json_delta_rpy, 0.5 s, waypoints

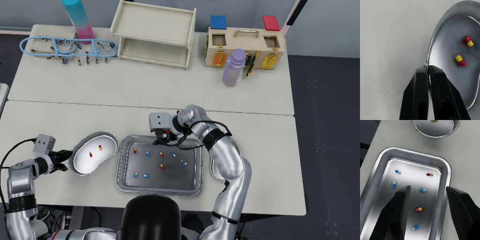R 313 33 174, -14 72 -67, 98 19 -1, 39. L 270 312 118, 58 -41 -70, -27 -91 31, 4. Camera 16 -42 982, 40 -1 -91, 2 -100 2

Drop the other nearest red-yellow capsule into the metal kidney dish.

{"right": {"position": {"x": -16.3, "y": -83.2, "z": -7.4}, "rotation": {"roll": 0.0, "pitch": 0.3, "yaw": -5.1}, "grip": 0.49}, "left": {"position": {"x": -7.3, "y": 65.8, "z": -60.0}, "rotation": {"roll": 1.0, "pitch": -0.1, "yaw": 4.7}, "grip": 0.00}}
